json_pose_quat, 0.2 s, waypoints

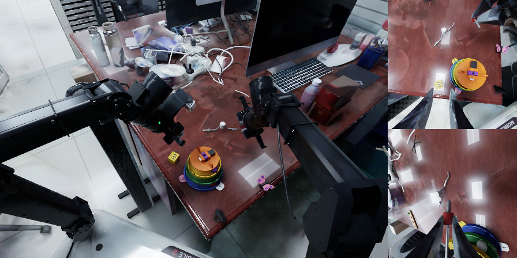R 447 -48 136, 44 28 -85, -60 -62 -51, 15. L 305 125 195, 52 -27 -81, -51 -86 -5, 27. Camera -43 -61 654, 61 24 -75, 36 -93 0
{"right": {"position": [0.447, -0.048, 0.136], "rotation": [0.221, -0.885, 0.378, -0.154], "gripper": 0.015}, "left": {"position": [0.305, 0.125, 0.195], "rotation": [0.060, 0.916, -0.260, 0.301], "gripper": 0.027}}

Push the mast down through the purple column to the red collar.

{"right": {"position": [0.386, -0.015, 0.158], "rotation": [0.304, -0.813, 0.497, 0.015], "gripper": 0.000}}
